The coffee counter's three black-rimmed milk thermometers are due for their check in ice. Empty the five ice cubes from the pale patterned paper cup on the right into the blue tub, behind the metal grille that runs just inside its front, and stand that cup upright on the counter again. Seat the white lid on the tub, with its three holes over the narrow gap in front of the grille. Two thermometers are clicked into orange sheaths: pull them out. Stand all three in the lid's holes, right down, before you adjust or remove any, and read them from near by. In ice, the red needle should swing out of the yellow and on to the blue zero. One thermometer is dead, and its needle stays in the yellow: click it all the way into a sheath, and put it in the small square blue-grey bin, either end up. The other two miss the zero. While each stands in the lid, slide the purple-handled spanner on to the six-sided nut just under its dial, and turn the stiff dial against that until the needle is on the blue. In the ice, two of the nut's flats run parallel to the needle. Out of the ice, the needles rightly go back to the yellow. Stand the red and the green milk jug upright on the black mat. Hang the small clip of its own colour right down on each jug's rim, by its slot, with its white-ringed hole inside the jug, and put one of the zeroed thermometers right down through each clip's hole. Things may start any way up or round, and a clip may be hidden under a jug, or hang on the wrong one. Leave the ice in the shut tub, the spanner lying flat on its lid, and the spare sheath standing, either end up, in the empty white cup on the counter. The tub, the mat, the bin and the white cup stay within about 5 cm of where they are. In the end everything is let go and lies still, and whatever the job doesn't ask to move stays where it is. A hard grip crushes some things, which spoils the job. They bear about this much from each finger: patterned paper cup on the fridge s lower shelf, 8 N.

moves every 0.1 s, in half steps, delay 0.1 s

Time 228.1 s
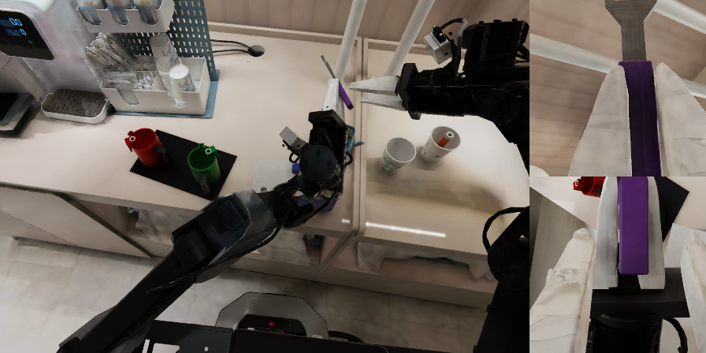C563 R542606345424547544558580516040 L536609353515472595445418484017

R487508505500500498500
R487508505
R488508505
R488510505498500500500
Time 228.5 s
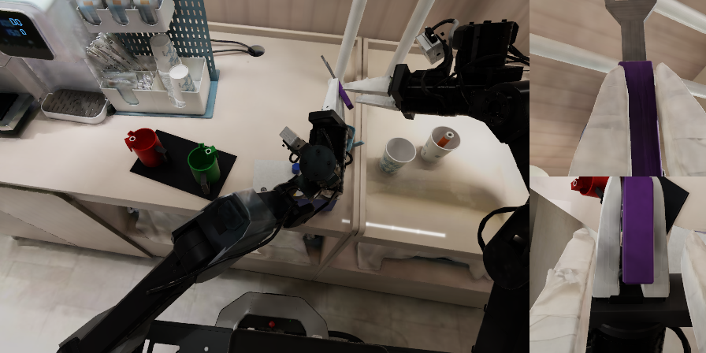C563 R540607346424547544559579517040 L536609353515472595445418484017

R492506505498500500460
R496504504498500500460
R500502502500500500476
R502500502500500500485
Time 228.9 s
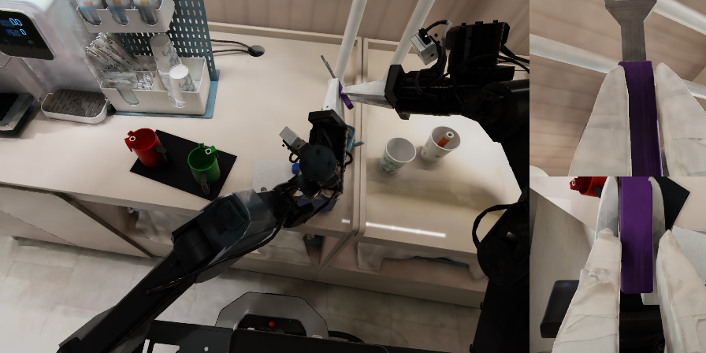C563 R539608346424548544559579516016 L536609354515472595445418484017

R502500500500500500485
R500500500500500500485
hold
hold
